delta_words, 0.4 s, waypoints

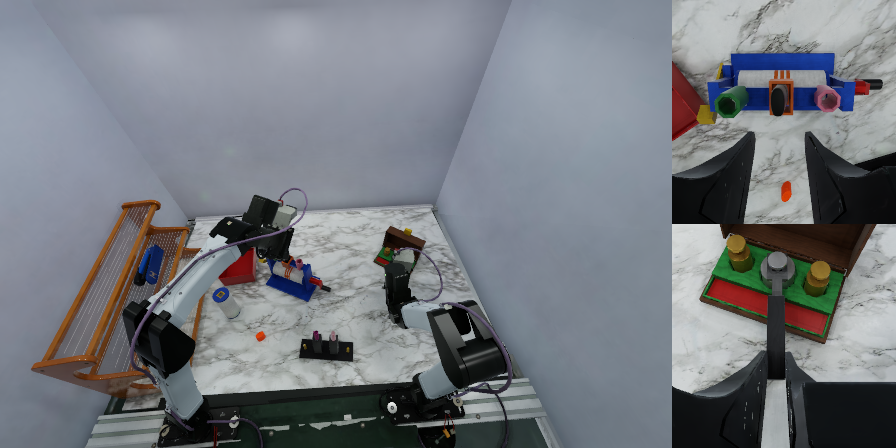R 195 819 503, 22 41 89, 97 -3 -23, 15. L -186 670 493, 22 82 53, 92 1 -39, 39. Camera 879, -1 74 68, 100 2 0

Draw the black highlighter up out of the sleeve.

R left 1 down 3 near 37 tipnear 2 cw 2 tipright 1 close 15 L right 6 down 24 away 17 tipnear 1 ccw 1 open 1
